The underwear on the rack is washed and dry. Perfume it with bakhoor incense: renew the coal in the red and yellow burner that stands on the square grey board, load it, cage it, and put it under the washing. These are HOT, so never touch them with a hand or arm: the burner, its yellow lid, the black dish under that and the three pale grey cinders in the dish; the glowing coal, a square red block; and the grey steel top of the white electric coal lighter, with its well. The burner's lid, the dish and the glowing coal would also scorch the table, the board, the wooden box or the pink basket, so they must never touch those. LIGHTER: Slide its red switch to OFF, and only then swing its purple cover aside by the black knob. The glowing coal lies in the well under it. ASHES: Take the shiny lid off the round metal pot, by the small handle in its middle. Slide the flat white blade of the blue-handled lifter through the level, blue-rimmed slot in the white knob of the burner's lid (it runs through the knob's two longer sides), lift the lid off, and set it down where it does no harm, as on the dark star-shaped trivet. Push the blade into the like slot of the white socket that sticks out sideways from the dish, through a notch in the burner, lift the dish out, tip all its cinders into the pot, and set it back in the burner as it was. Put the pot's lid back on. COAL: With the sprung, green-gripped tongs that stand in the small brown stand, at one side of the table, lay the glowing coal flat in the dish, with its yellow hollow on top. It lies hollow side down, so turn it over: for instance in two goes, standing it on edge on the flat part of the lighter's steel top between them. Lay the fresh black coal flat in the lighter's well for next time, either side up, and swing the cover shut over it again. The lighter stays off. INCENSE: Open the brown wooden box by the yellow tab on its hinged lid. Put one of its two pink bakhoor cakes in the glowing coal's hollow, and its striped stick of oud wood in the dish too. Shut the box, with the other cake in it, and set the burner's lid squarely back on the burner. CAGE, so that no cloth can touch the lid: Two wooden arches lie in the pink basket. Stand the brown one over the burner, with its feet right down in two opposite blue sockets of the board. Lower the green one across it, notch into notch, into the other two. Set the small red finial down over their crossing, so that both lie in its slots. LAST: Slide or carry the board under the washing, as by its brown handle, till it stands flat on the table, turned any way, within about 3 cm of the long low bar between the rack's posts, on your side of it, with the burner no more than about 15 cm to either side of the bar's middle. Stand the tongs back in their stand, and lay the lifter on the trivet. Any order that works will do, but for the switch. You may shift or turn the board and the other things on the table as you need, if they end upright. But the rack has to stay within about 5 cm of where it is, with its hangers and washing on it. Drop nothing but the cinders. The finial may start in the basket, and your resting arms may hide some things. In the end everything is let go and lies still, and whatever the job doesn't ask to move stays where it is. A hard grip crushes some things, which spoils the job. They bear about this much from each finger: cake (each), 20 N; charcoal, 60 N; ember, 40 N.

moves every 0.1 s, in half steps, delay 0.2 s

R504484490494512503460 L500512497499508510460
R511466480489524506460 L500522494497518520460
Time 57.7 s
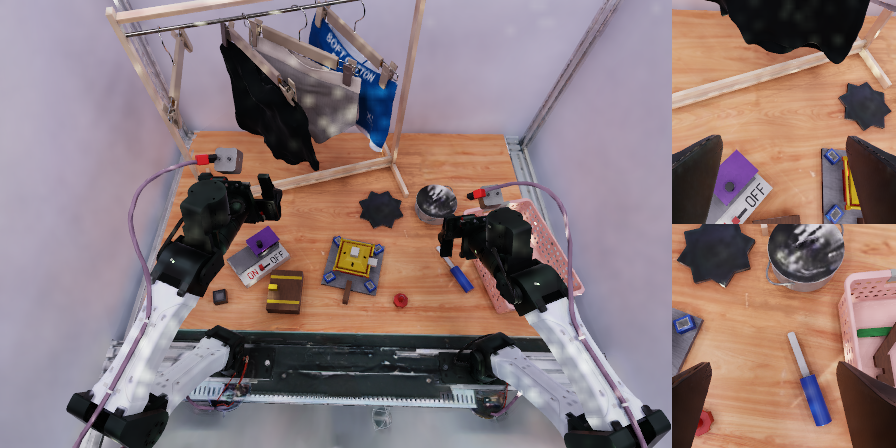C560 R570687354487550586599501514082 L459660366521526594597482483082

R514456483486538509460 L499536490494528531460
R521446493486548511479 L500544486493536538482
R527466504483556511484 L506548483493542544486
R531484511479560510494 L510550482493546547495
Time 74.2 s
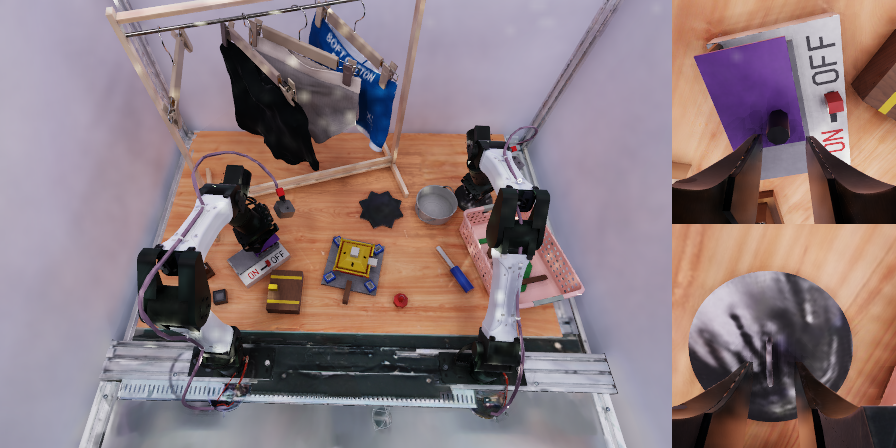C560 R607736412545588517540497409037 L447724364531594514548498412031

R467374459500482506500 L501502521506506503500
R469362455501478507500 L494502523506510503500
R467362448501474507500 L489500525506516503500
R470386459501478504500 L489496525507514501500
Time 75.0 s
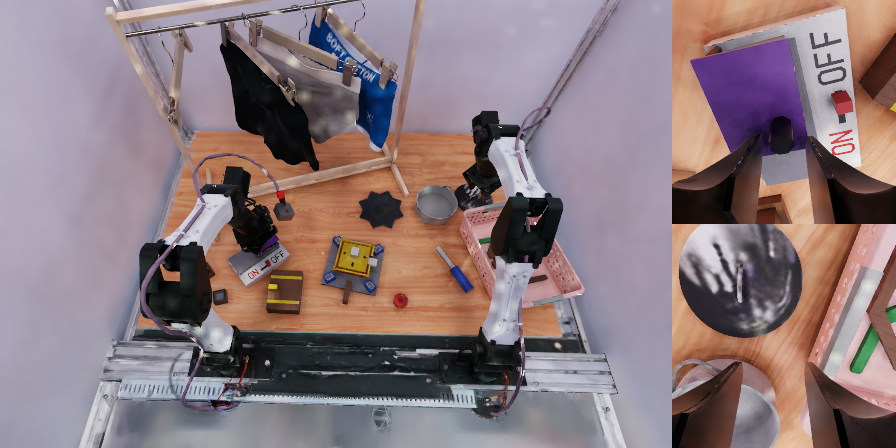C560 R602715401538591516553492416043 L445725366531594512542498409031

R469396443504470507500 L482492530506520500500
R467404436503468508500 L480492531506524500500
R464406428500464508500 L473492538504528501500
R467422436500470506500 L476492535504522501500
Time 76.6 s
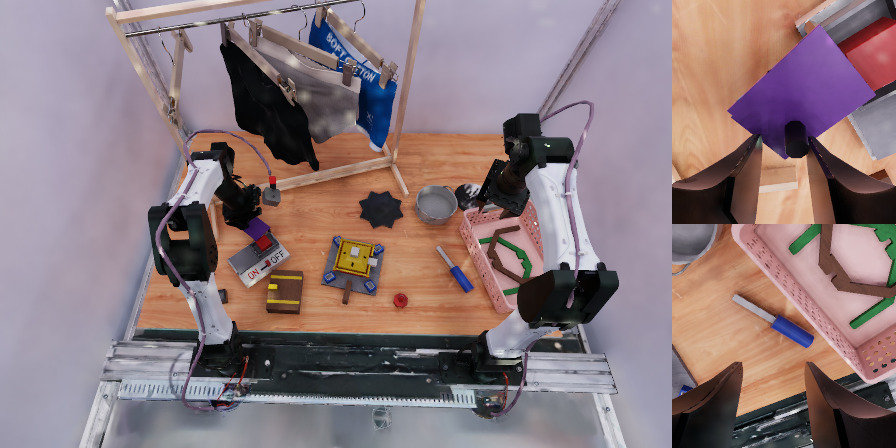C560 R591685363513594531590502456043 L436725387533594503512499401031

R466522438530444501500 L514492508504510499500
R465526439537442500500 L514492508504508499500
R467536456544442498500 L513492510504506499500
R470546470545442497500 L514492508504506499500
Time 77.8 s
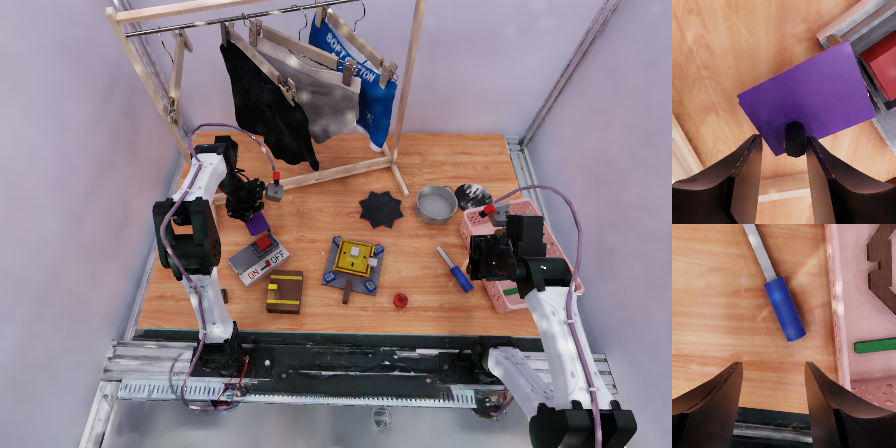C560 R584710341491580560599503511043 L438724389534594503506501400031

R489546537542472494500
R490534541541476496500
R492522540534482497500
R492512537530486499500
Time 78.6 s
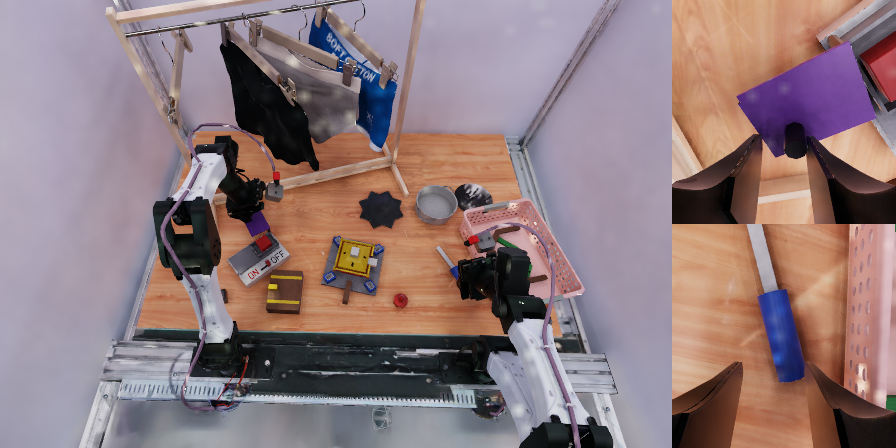C560 R584728342486570570597496524043 L438724389534594502506500400031

R490502518516492501500
R492506517514492500500
R492508517513492501500
R492506517513492501500
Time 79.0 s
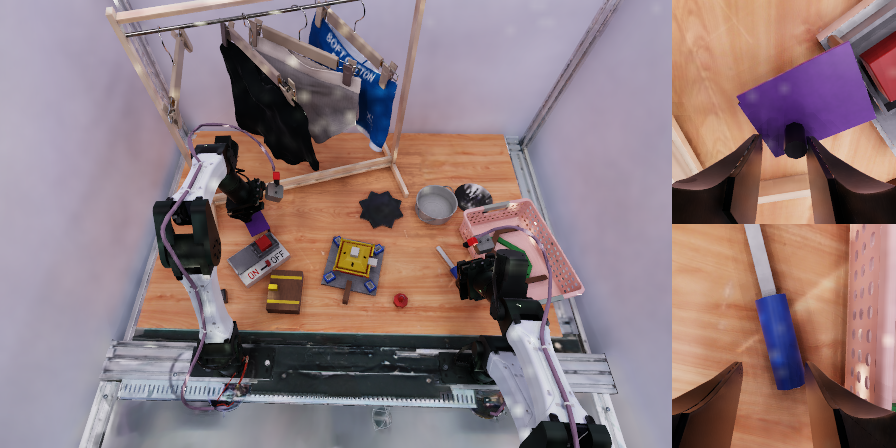C560 R584730342486569571597495524043 L438724389534594502506500400031

R492498517513492501500
R490494516514494500500
R492490514514494500500
R492490514513494501500
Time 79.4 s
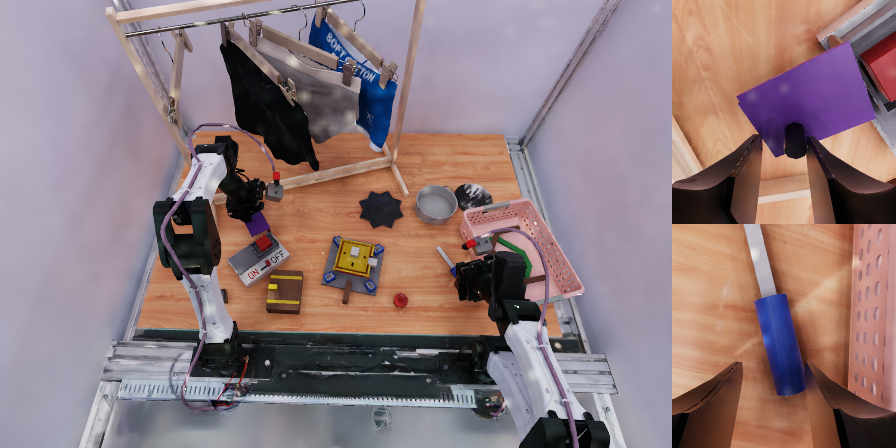C560 R584732343486568571597495524043 L438724389534594502506500400031

R493492513510494501500
R493492513510494501500
R492492511510494501500
R493494507507494501500
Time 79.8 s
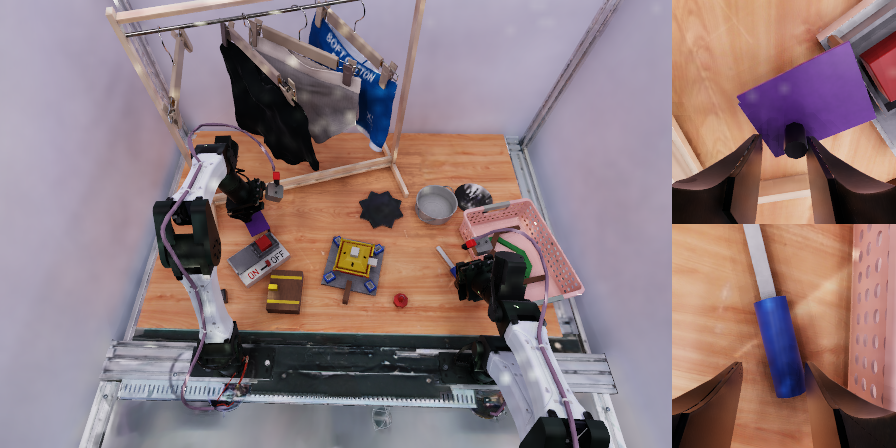C560 R584732344485567573597495525043 L438724389534594502506500400031

R496496504506496500500
R497496503
hold
hold
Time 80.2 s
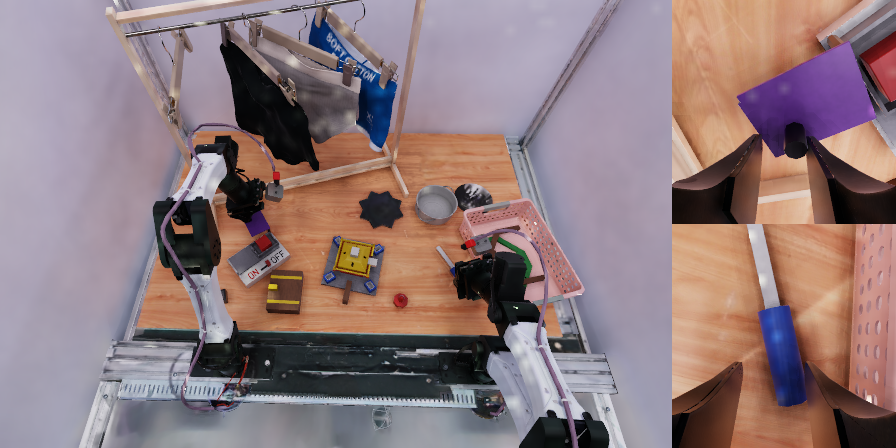C560 R583731345483565575596494527043 L438724389534594502506500400031

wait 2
R499504510501502501500 L493476493
R497508523503502500500 L486454483
R496512530 L493434465500500497500
R496514530 L503420441500502494500
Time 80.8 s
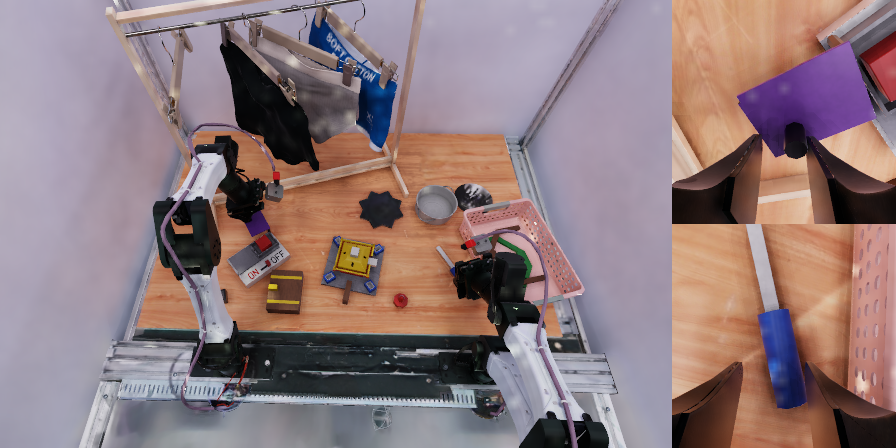C560 R583731346483563575596494527043 L438723389534594502506500400031

R500508525 L510424436499504493500
R501502524506504500500 L521432419499506487500
R500500523506504500500 L531452404494508483500
R500506520 L535470394490508482500
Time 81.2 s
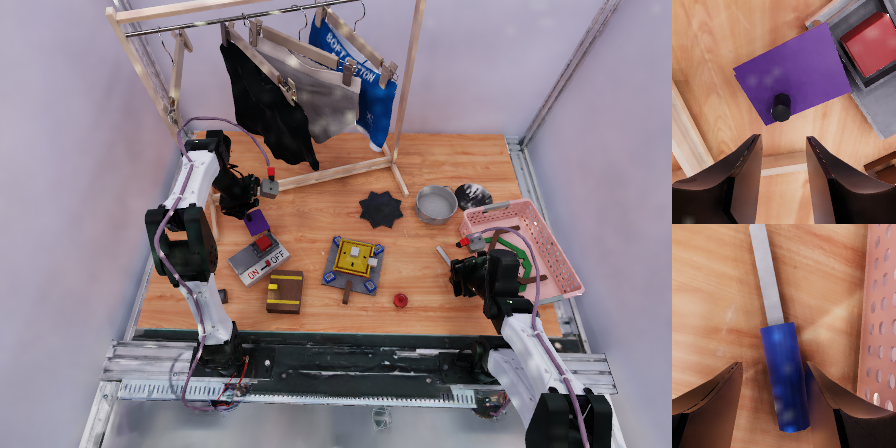C560 R582734349482565574596494529043 L438713383536593506505504400031

R500510517501506501500 L539478390490508479500
R501512516500506503500 L541484391494508477500
R501510516500506503500 L541490394494508477500
R500510517 L541502394494508477500
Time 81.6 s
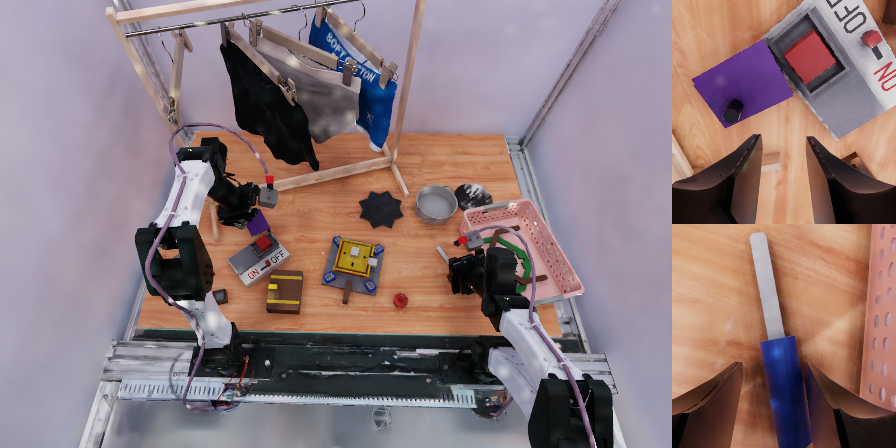C560 R581736350481565574595494529043 L441710371542591503503502400031

R500508517 L542510401496508476500
R500508517 L539518404496508476500
R501504513 L539528412497508477500
R503502508 L538532422501506479500
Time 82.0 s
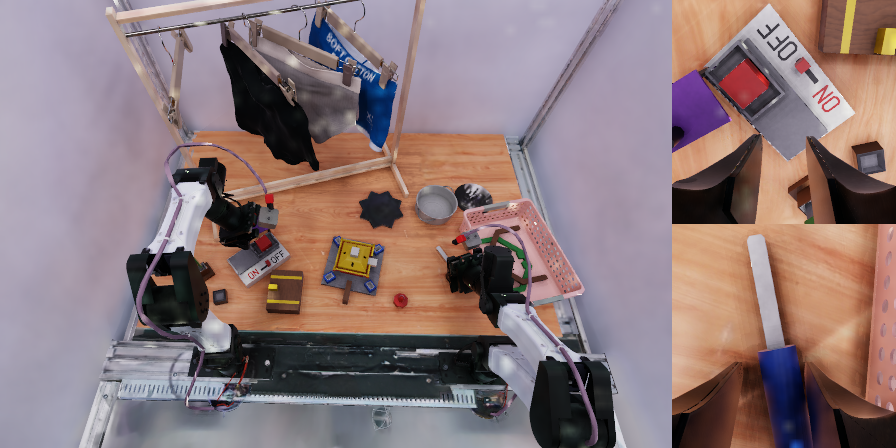C560 R580738352480565573595495530043 L446712356550586499499499400031

R503502503499506499500 L537536429501506479500
R503502500499506499500 L530526450503504483500
R503502500497506500500 L525524463503504486500
R506502500497506500500 L524524470503504486500
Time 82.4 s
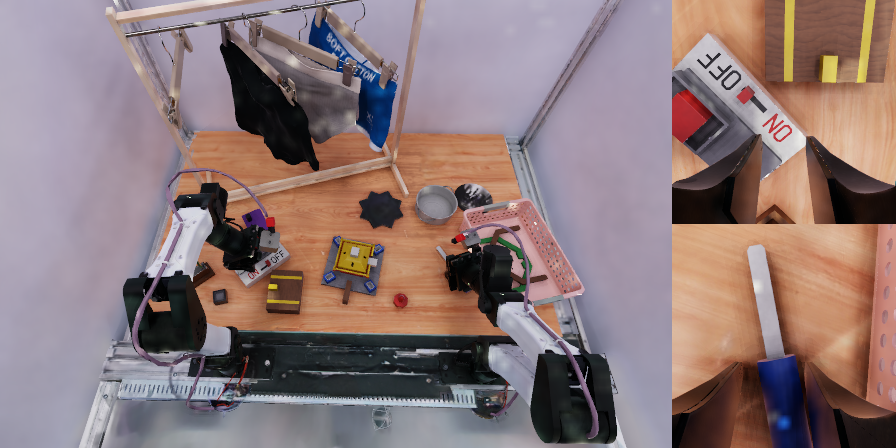C560 R580738353481564574595495530043 L450717345557582497497499400031

R506502500497506500500 L523528466501504487500
R504502499 L520524469500504489500
R504502499 L518518473501504490500
L517516477501504490500
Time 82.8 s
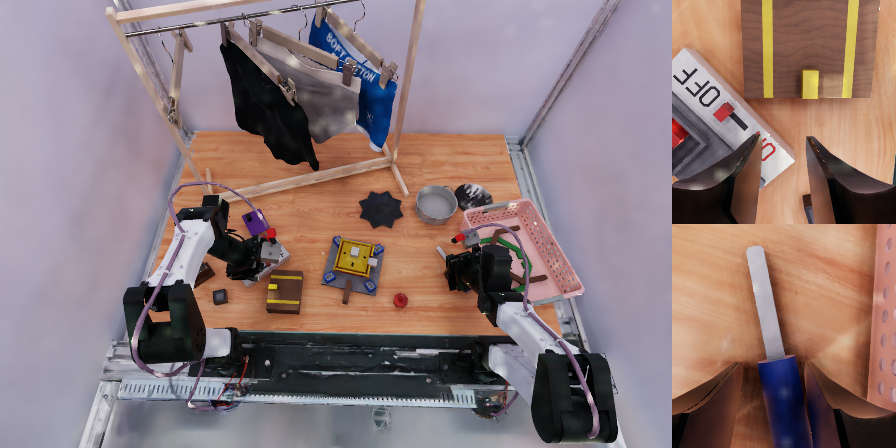C560 R580738353481564575596495528043 L452721341559580497496499400031

L517516477500502492500
L516514476500502492500
L516514476500502492500
L516512476500502492500
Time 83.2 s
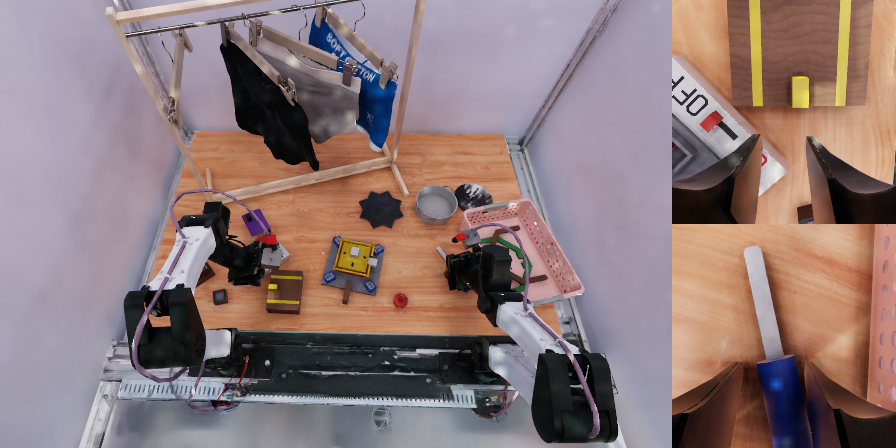C560 R580738353482564575596496527043 L452723340561579497496500400031

L514508480499502493500
L514504483499502493500
L513502484499502493500
L513502484497502494500
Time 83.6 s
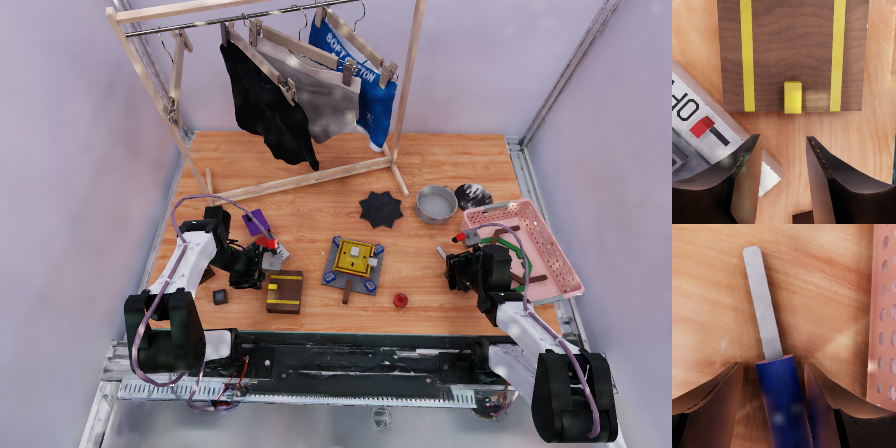C560 R581738353482564575596495527043 L453724339561579498496501400031

L511502483497504494500
L511502483497502494500
L510502484497502494500
L508500489
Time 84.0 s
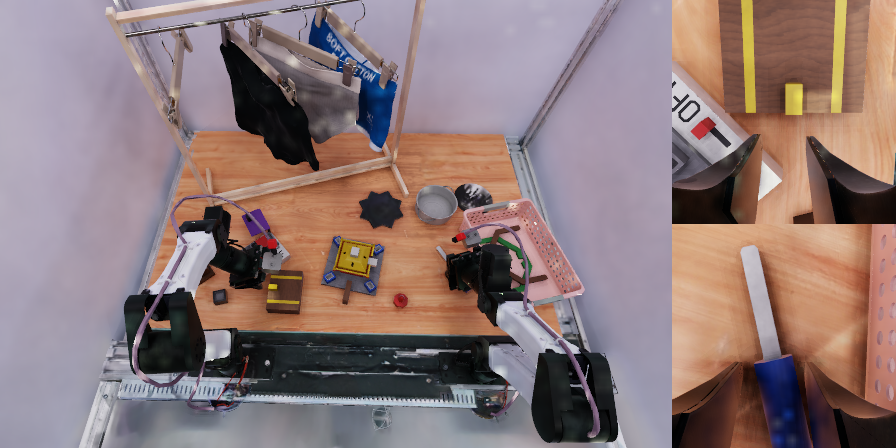C560 R581738353483565574596495527043 L453725338563578498495501400031

L506500494
L503500494
L501500496
L500502494
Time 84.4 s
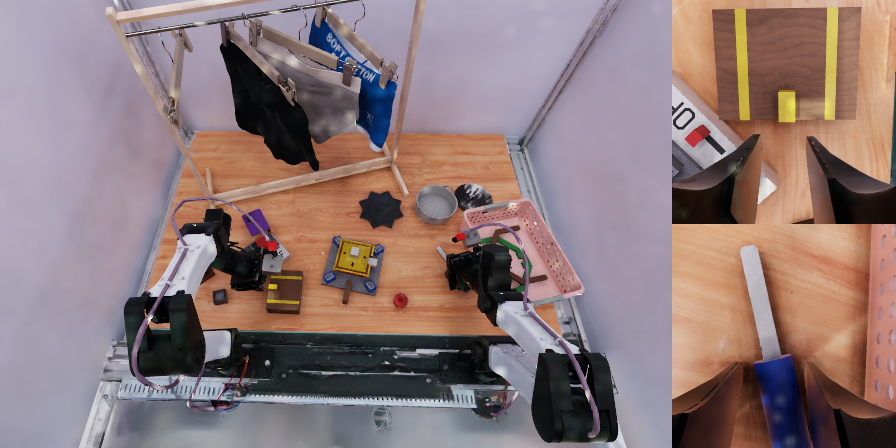C560 R581738353483565574596495527043 L454724337564577498495501400031

L499502496
L499502496
hold
hold
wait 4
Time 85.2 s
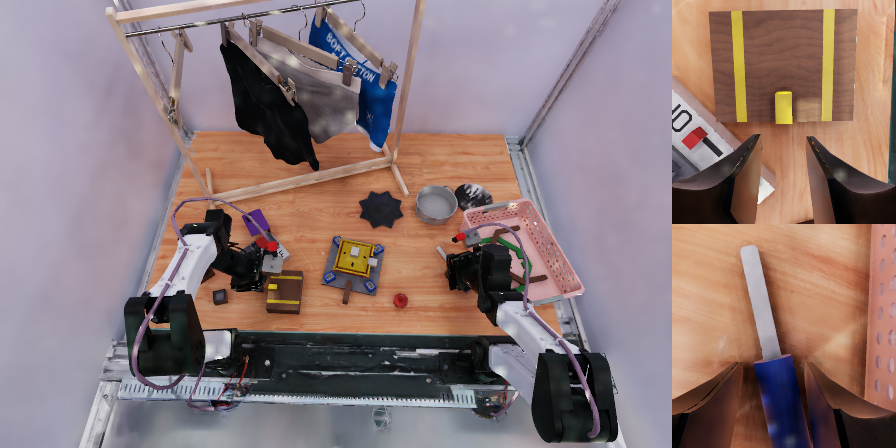C560 R581738353483565574596495527043 L454725337564577497495500400031

R499502499500500500460 L504506504
R499502499500500500460 L510510507501498501500
R499502499500500500471 L516516507
R497500500501500501475 L517518511
R497500500500500503475 L516518516506494500500
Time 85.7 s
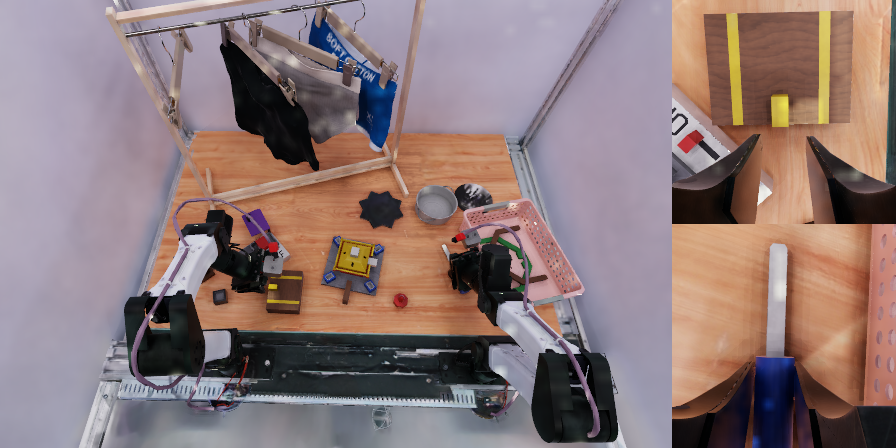C560 R581738353483565574596494527026 L456726335564577495493499400031

R497502500499500501475 L516516518506494500500
R497502500 L516516516506496500500
R497500500 L516514513
R497472500 L513510513506498500500
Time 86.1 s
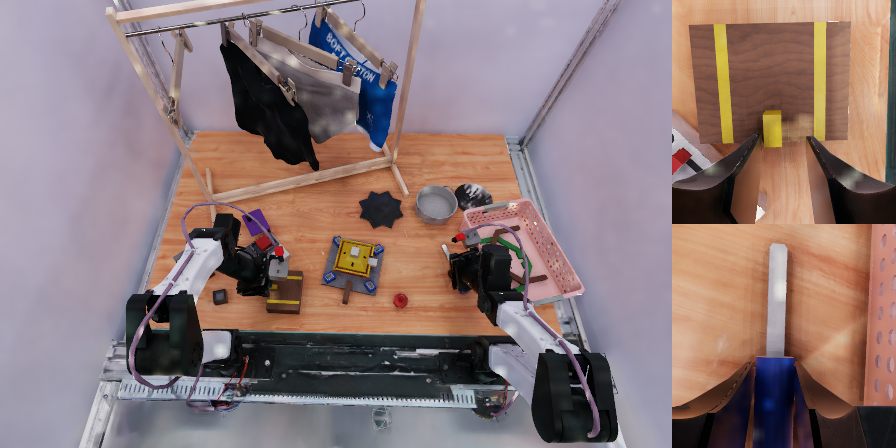C560 R581738353483565574596494527026 L458729335563577494493498400031

R494446500500498503490 L507504516506496500500
R476434501503484506490 L504498518507496499476
R458424514511470508490 L503498517506496500476
R438426526517456511490 L503498514506498500484
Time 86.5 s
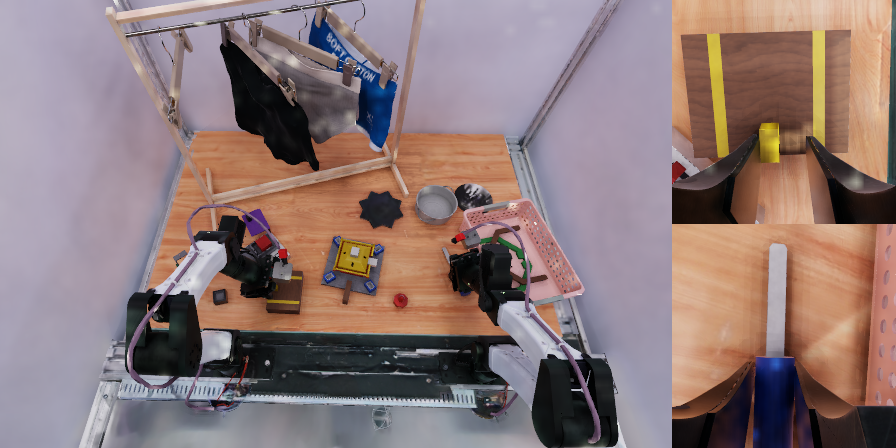C560 R580736350482569570596496529026 L459730335564577495493498400018

R424432526518446513490 L501498510
R415430528521442516490 L501498510
R412428531523440517490 L501498510503498500495
R411424533524440518490 L503498508
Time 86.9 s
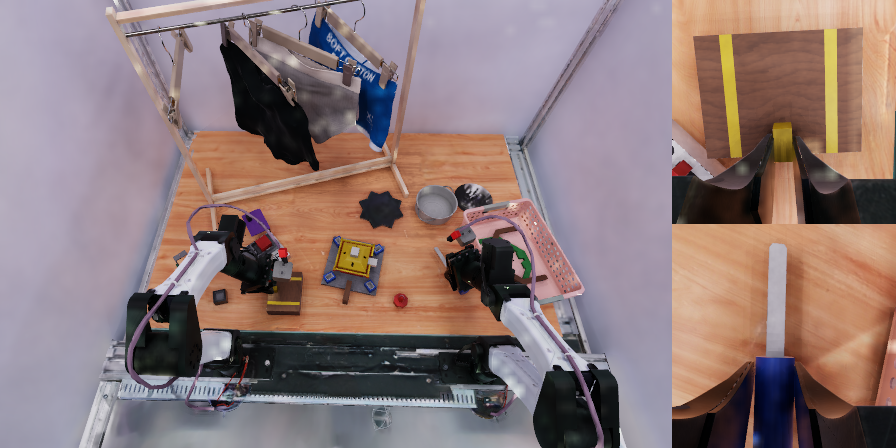C560 R572732349465569564588500548026 L459730335564577495494499400012

R411422533525438520490 L501498507
R411420530527438521490 L496496504500496514490
R410420528527436521490 L489494503497492528490
R410420526527436521490 L489488503500492537490
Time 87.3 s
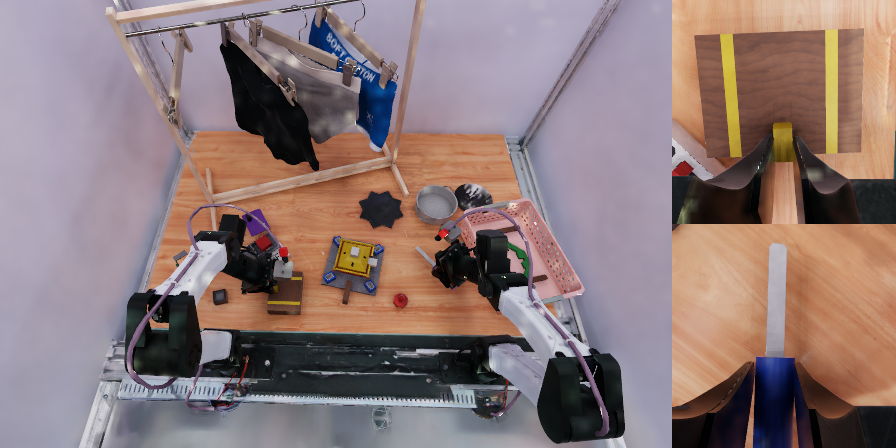C560 R563728351448566555575504566026 L460730336563577496495499400012

R408420524526436523490 L487484504500490542490
R410420520526436523490 L487484504500490542490
R410422517524436524490 L487482504500492542490
R410422514524436524490 L486482503500492542490
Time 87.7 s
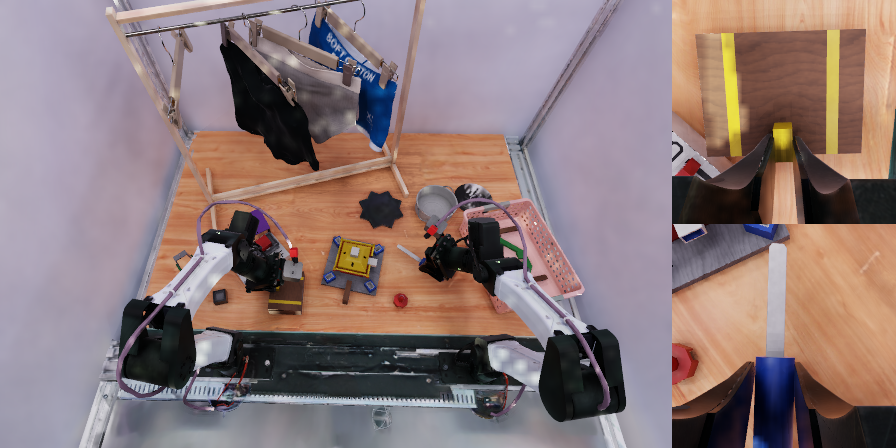C560 R553723352432561541555505583026 L461728336551586497495500400012

R414426513523440525490 L486482503501492541490
R432434511520452523490 L483486503500492534490
R453444507518468521490 L486486503500492534490
R469452506516480518490 L487484504500492537490
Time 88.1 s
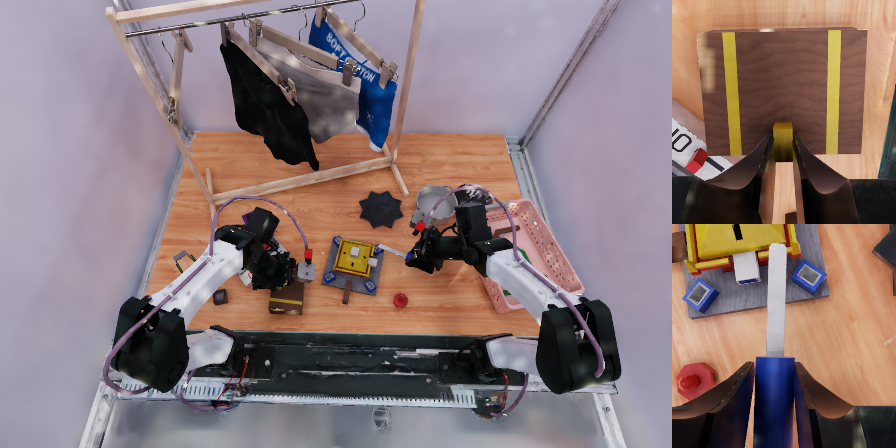C560 R542718353420555523531505595026 L463726336536593499496500400012

R476456507514486517490 L490482504501494541490
R477456509513488516490 L492480503503494542490
R479458510513488516490 L493482504503496540490
R479458510513488516490 L494484506503496534490
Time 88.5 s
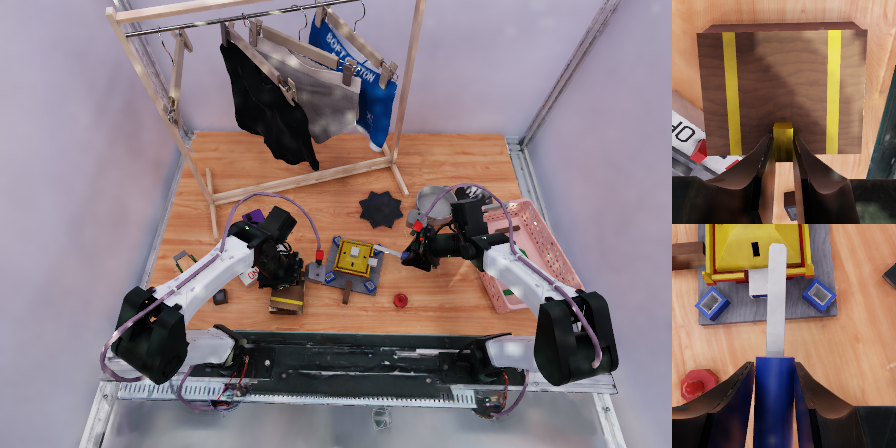C560 R542718353419554521528504596026 L464724336521598499495500400012

R480460511514490514490 L494486506501498530490
R484468510511492511490 L496486507501498527490
R490478507509496508490 L499486507503500525490
R496486504506498506490 L501486507503500525490
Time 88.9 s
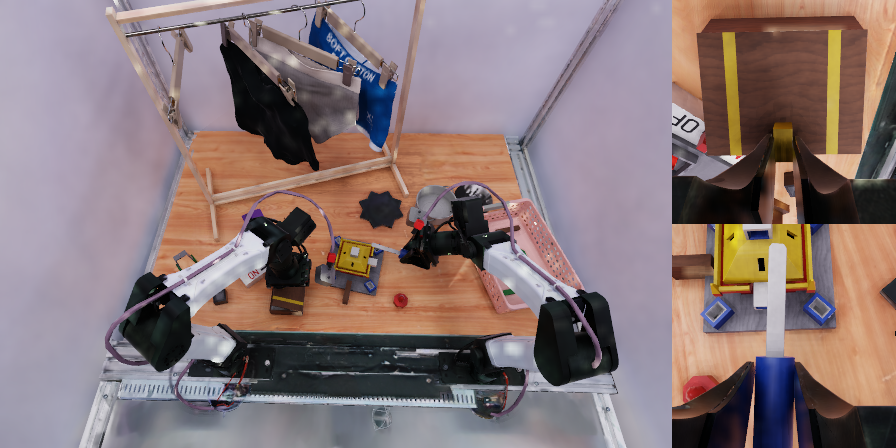C560 R540714354415549520524502597026 L466722335510600500495500400012

R499492504 L499490507503500520490
R501496501 L496492507503500514490
L493494507501500510490
L493494507501500507490
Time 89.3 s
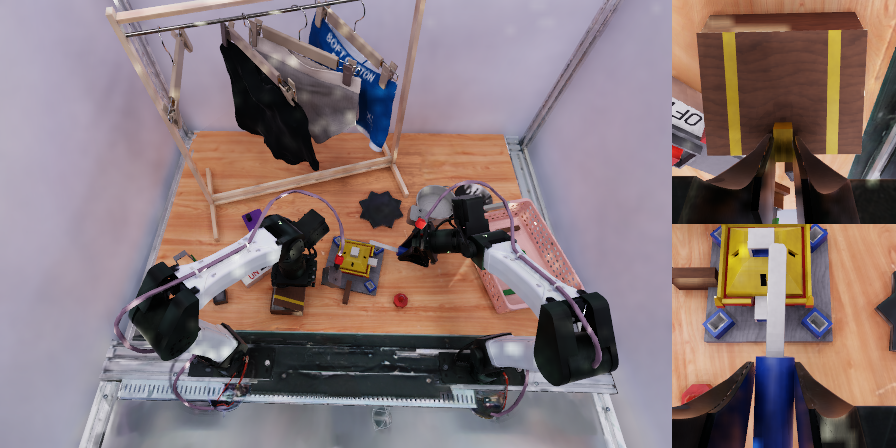C560 R539713354414547520523501597026 L467721335503600500495500400012

L493494507501500507490
L493494507501500507490
R503504500 L493494507501500507490
R501504499 L493494507503500506490
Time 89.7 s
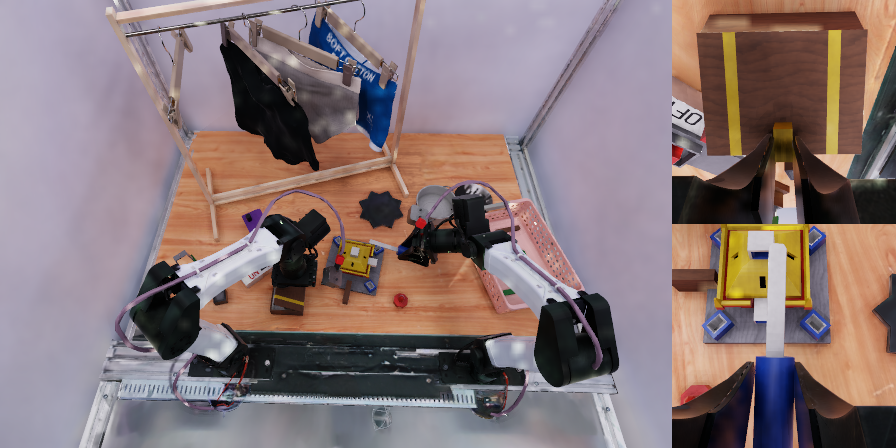C560 R539712354414546520523500597026 L467721335503600500495500400012

R501504499 L494496506
R501504499 L493496504
R503504500 L494496503
R503504500 L496498501
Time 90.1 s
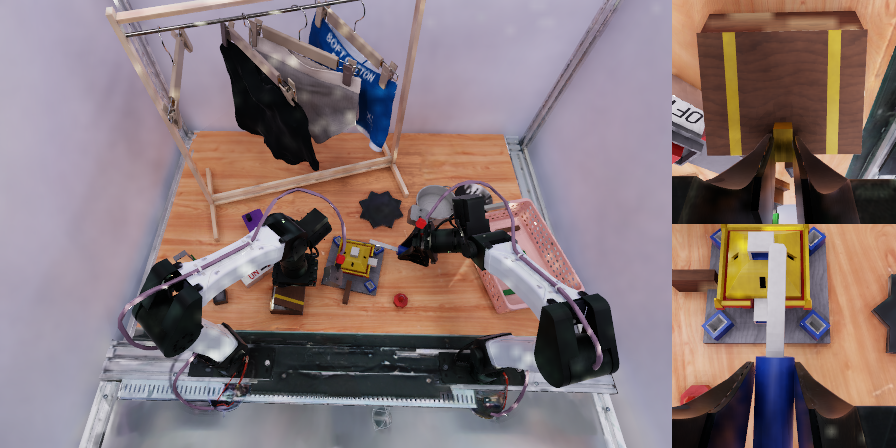C560 R539712354414546520523500597026 L467721336501600500495500400012

R501504499
R501504499
R501504499
R504524493496500484490 L500498500500500500517
R507542484493502470490 L500498500500502500517
R504552482491500463490 L500498500500500500516
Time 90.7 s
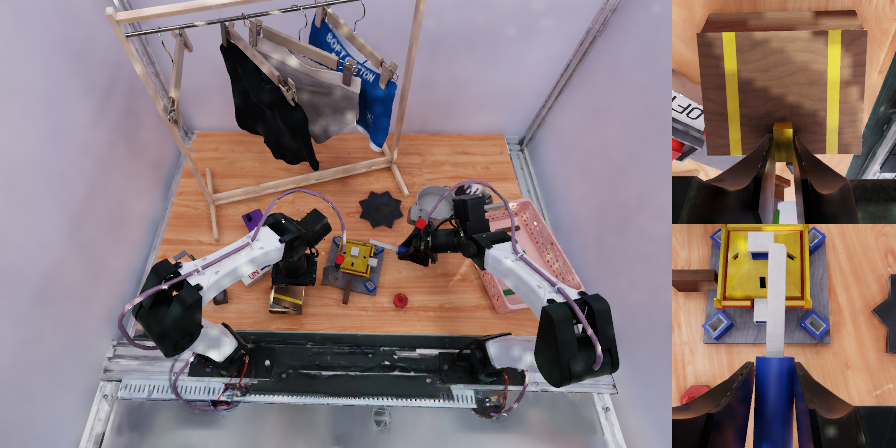C560 R539712354414547520523500597026 L466721336500600500495500400012

R500552480491498460490
R494538492496498470490 L504502499
R490526501496500479490 L504502499
R484516507499500487490 L504480499
